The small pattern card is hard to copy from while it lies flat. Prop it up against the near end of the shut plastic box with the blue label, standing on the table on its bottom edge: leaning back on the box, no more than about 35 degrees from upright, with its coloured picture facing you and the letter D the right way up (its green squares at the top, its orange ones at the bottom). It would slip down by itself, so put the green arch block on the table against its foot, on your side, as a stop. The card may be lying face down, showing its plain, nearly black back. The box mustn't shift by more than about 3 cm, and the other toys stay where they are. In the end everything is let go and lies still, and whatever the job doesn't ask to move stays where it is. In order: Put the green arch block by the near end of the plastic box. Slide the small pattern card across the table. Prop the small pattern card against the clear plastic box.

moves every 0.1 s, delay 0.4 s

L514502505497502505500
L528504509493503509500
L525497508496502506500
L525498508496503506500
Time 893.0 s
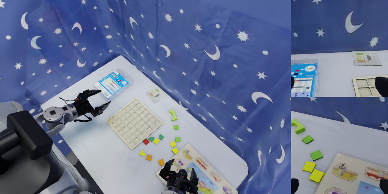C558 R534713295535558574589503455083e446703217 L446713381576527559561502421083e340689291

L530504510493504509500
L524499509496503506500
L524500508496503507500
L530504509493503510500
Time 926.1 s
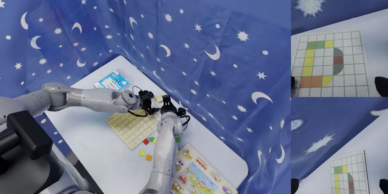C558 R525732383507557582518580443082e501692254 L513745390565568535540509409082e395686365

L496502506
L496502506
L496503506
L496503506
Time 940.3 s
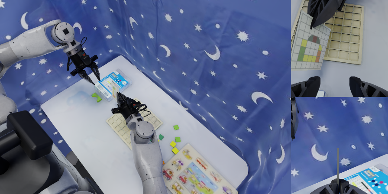C558 R461707381450507586584530546002e505689249 L437694390542581459433497426030e343642373

R485497498504495496499 L502496499
R486497499503496496499 L502497499
R487496499503496497499 L502497499
R487495498503496497499 L502497499
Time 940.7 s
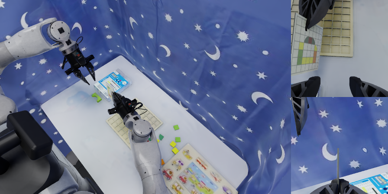C558 R456705381445505583582522552002e506688250 L432692389538582458428498431030e341641372

R488497498502496497499 L502497499
R489497499502496498499 L502498499
R490497499502497499499 L501498499
R491498499502498498499
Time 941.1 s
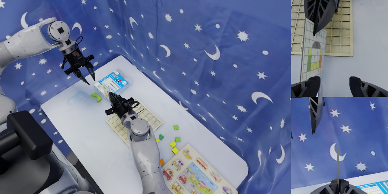C558 R451704380441505580580514558002e506688252 L432692389538582458427499432030e341641372

R491498499502497498499
R491496499502497499499
R492498499501498499499
R492499499501497498499
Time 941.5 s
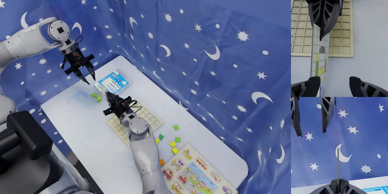C558 R448703380438505578578510561002e506688253 L432691389538582458426500432030e341641372

R491497499502497498499
R492497499502498499499
R492499499501498499499
R491498499501497498499
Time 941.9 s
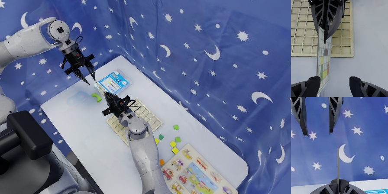C558 R446703379436505577577506564002e506687254 L432691389538582458426500432030e341641372

R491497499502497498499
R491497499502497499499
R491498498501497499499 Le500495500
R494499499 Le500495500
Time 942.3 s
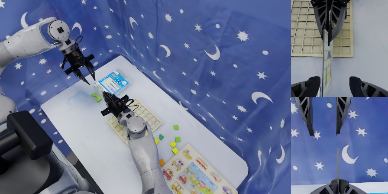C558 R445702379435506575576503565002e506687255 L432691389538582458426500432030e341641372

R496500499
R496499499
R496499499
R496499499
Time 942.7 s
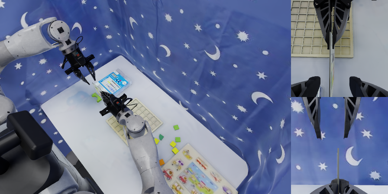C558 R443701379433506574574500567002e507687256 L432691388538583458426500433030e341640372

R496499499
R497500500
hold
hold
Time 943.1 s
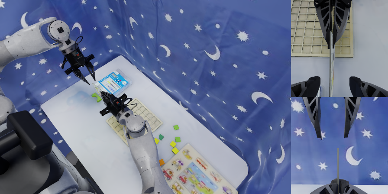C558 R443701379433506574574500568002e507686256 L432691389538583458426500433030e341640372

hold
hold
L504508497501499501490
L507514494501499502490
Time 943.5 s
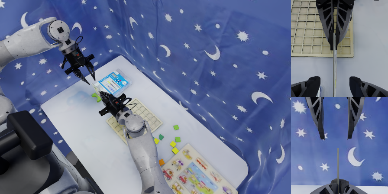C558 R442701379432506573573500568002e506687256 L432691389538583458426500433030e341640372

L506515492501501502495
L505512494
L504510495
L504509496
L503508496
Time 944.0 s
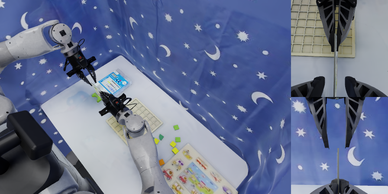C558 R442701379432506573573500568002e506687256 L434695387538583460427500432021e342640372

L502507496
L502507496
L503507496
L502505498
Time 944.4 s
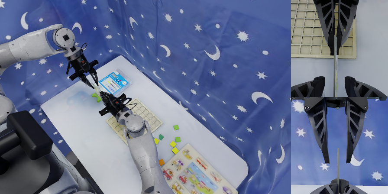C558 R442701379432506573573500568002e506687256 L436698386537584460427501432021e342641372

L500503499500500501479
L500501500501500501479
L500501499500500501493
hold
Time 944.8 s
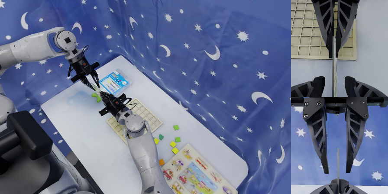C558 R442701379432506573573500568002e506687256 L437700385537584460427500432021e343641373

hold
hold
hold
hold
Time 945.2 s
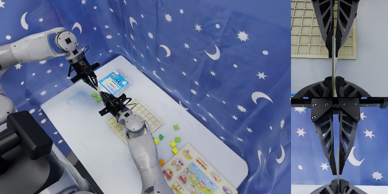C558 R442702379432506573573500568002e506687256 L437701385537584460427500432002e343641373

hold
hold
R500499500500500500521
R500499500500500500521
R500499500500500500513
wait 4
R503499496
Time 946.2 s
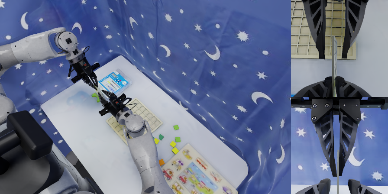C558 R442701379432506573573500568021e506687257 L437701384536584460426500432002e343641373

R506498493
R508499493
R506499493
R505499494
R505499494
R505500495
R504500495
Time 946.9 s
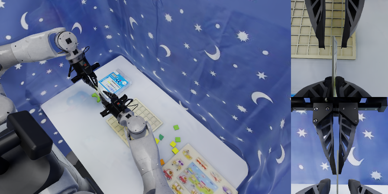C558 R443700377432506573573500568021e508686254 L437701384536584460427500432002e343641373

R504500495
R504499496
R503499496
R503500496
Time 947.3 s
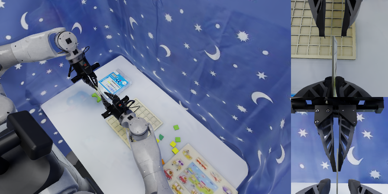C558 R446700375432506573573500568021e509685252 L437701384536584460427500432002e343641373

R503500496
R504500496
R504500496
R504500496
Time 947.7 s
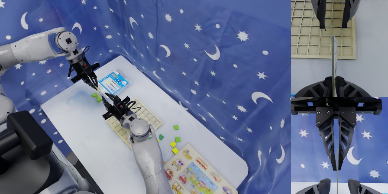C558 R447699373432506573573500568021e509684250 L437701384536584460427500432002e343641373

R503499496
R503499496
R502500497
R501501498
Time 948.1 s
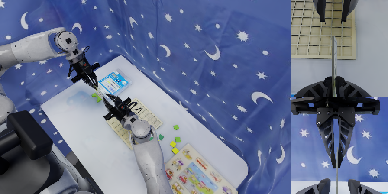C558 R448699372432506573573500568021e510684249 L437701384536584460427500432002e343641373

hold
hold
hold
hold
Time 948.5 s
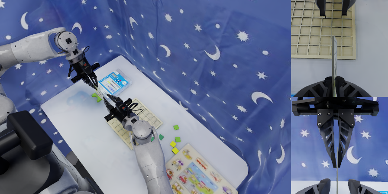C558 R449699371432506573573500568021e511683248 L437701384536584460427500432002e344641373

L496506514503501506499
L491513527505501513499
L495508521503500509499
L495508521503500509499
L491514528505501513499
L496509519503501508499
L497513518503501509499
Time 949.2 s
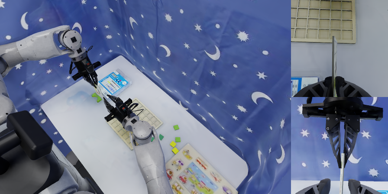C558 R449699370432506573573500568021e511683247 L435704390527589463426494433002e348642376

L495522523505501514499
L497515515504500509499e519493507
L500517509503500505499
L503528507502500506499
